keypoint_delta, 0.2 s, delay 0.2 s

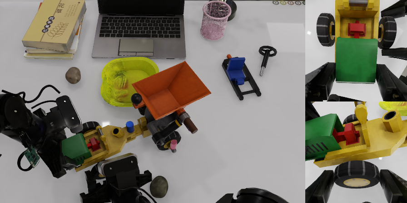R -110 692 273, -50 49 72, 87 26 43, 64. L -196 638 300, 26 96 13, 44 0 -90, 54. Camera 726, 0 83 56, 100 0 0

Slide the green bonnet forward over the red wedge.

R500500500506502503494498497 L507501504484500537521500464
